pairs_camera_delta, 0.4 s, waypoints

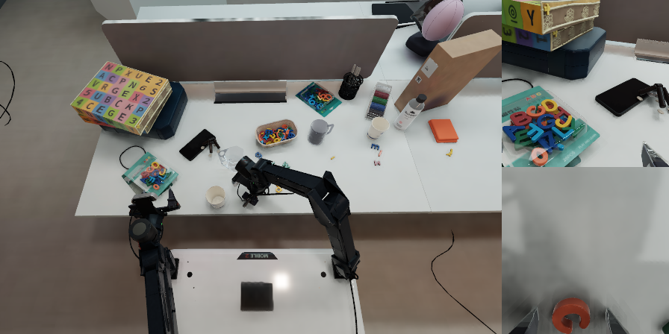R 20 111 1035, -7 41 91, 58 -73 37, 43. L -327 85 906, -10 -81 57, 99 -14 -2, 88. Camera 983, -2 -46 -89

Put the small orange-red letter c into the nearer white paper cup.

R: position x=-1 y=-1 z=-1 rotation rx=+0.1 ry=-0.1 rz=+0.0 grip=-43 | L: position x=+0 y=+0 z=+0 rotation rx=+0.0 ry=+0.0 rz=+0.1
